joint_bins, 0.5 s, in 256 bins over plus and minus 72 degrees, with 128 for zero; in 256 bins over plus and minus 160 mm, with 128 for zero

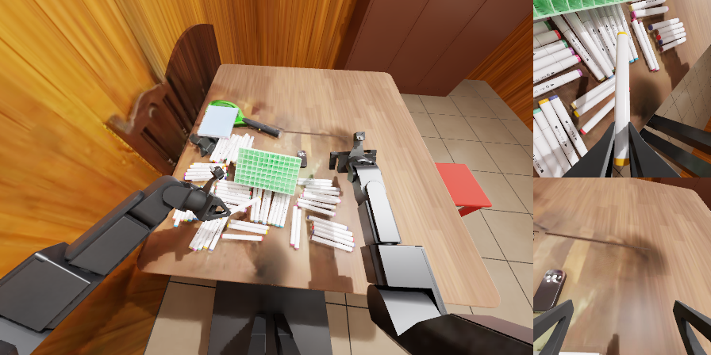R joints -6 8 -1 -86 1 0 34, 612 -277 144, 85 -11 -51, -4 -99 15, 99. L joints 3 -40 -30 109 67 -6 -72, 380 143 159, -4 -61 -79, -56 -64 53, 13. Torso joints 20. Base. Camera 220 23 646, 50 0 -87, 0 -100 0

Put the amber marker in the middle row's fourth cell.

128 128 128 128 128 128 128 253 138 133 125 143 132 186 115 0 128 128 128 128
